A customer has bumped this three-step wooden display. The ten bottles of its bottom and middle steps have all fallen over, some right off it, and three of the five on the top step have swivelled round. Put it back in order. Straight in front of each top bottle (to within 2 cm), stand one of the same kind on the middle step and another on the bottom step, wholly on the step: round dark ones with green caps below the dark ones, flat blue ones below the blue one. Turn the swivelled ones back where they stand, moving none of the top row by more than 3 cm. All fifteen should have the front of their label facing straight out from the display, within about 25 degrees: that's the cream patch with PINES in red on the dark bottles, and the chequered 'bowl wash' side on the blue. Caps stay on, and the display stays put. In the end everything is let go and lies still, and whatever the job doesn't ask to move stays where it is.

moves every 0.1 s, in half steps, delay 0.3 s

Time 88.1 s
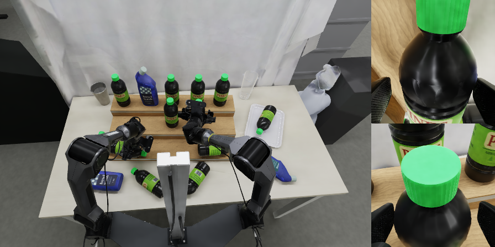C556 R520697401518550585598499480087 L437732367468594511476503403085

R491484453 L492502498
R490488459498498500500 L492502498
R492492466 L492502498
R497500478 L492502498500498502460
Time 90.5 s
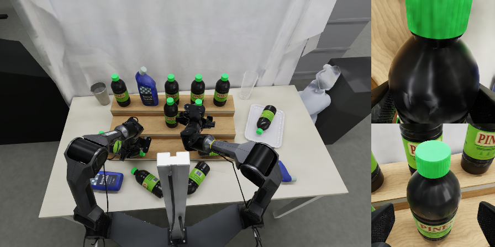C556 R518693391518550585598499480087 L435731366466594507477499403065

L507464510506500500490
L509468511506500498490
L509468511506500498490
L509468513506500498490
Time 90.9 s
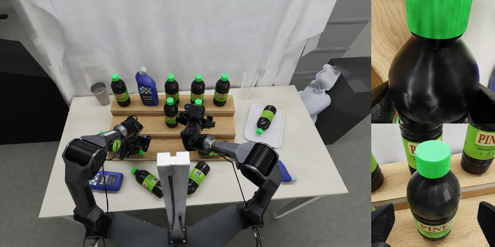C556 R518693391518550585598499480087 L435728366466594507478499403065

L509470513506500498490
L508476508
L506486504
L504494500
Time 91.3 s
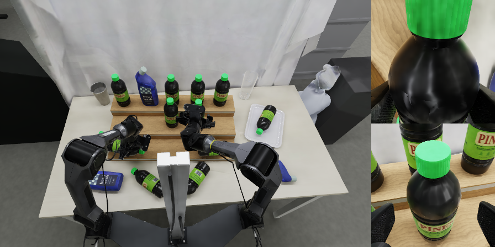C556 R518693391518550585598499480087 L435727366466594508478500402065

hold
hold
hold
hold
